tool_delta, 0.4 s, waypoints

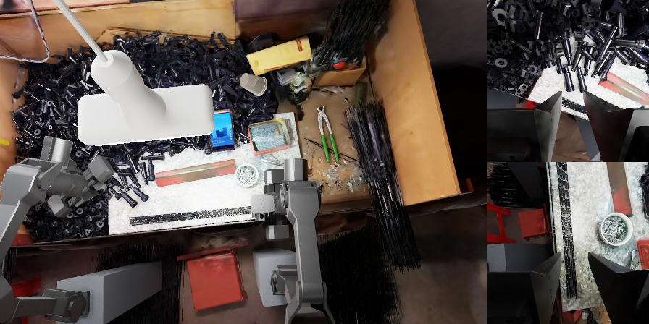R 65 895 95, -35 93 5, -3 -7 100, 34. L -409 870 137, 22 97 6, 76 -20 62, 27. Camera 1006, 0 97 24, 100 0 0

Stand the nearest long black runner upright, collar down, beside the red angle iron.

R467503468498496505501 L476509572515475476501
